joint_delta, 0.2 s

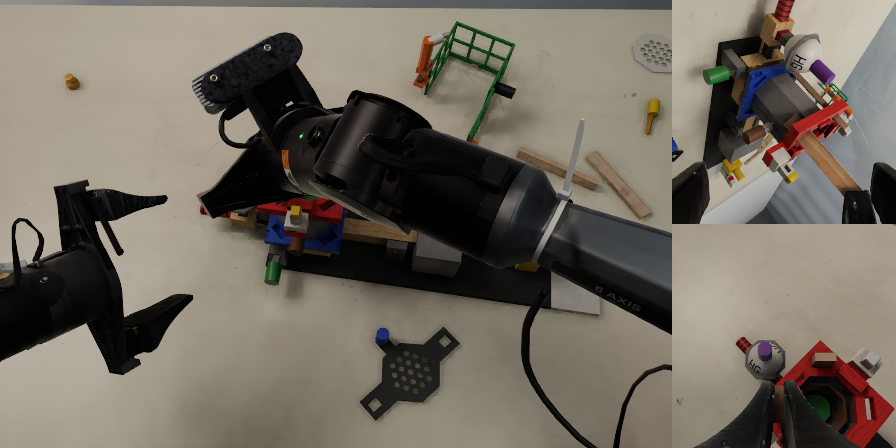R joints 57 101 -86 -21 43 32, 305 77 232, 53 36 -77, 57 -82 0, 7. L joints 2 51 -22 -67 42 -42, 224 174 190, 60 -56 -57, 77 19 61, 89. Camera -4 23 705, 44 -2 -90, -1 -100 1

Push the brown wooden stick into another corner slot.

R500510550474442535493 L500500500500500500501
